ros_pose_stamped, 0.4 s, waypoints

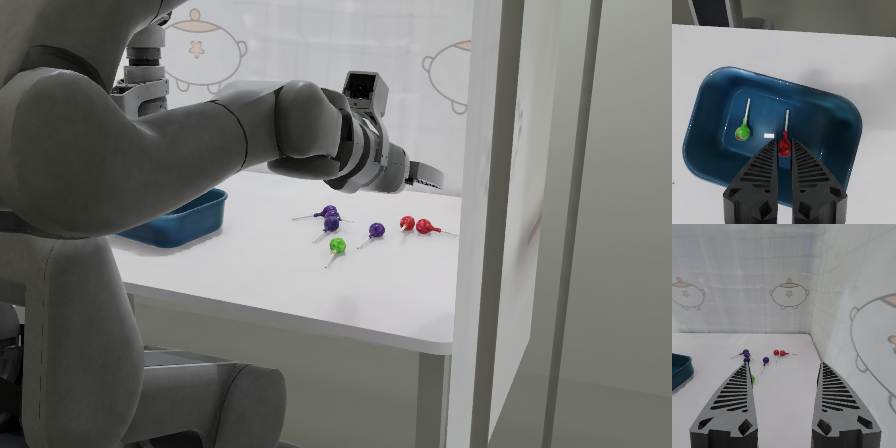R 350 -262 166, 92 0 -38, -1 -100 -1, 119. L 472 214 36, -10 -3 -99, -3 100 -3, 23. Camera -625 -529 454, 89 32 -33, 34 -94 0
right_pose: {position: {x: 0.3500, y: -0.2624, z: 0.1656}, orientation: {x: -0.832, y: 0.005, z: -0.555, w: 0.000}}
right_gripper: {position: 0.1194}
left_pose: {position: {x: 0.4719, y: 0.2141, z: 0.0360}, orientation: {x: 0.014, y: -0.998, z: 0.013, w: 0.052}}
left_gripper: {position: 0.0229}

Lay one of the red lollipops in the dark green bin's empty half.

right_gripper: {position: 0.1192}
left_pose: {position: {x: 0.4694, y: 0.2155, z: 0.0264}, orientation: {x: 0.011, y: -0.998, z: 0.011, w: 0.054}}
left_gripper: {position: 0.0379}
